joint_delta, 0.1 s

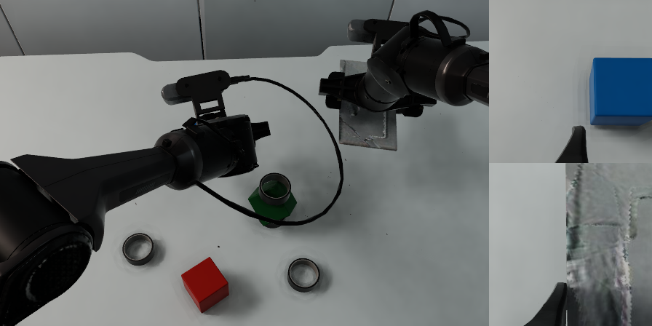R joints 14 116 -83 -29 36 48, 491 -227 119, 49 -11 -87, -22 -98 1, 89. L joints -44 131 -93 53 43 -93, 457 32 88, 62 13 -77, 21 -98 0, 71. Camera 8 7 667, 57 -4 -82, -7 -100 0

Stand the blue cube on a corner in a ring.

R500500500499500500488 L510517489508488498501
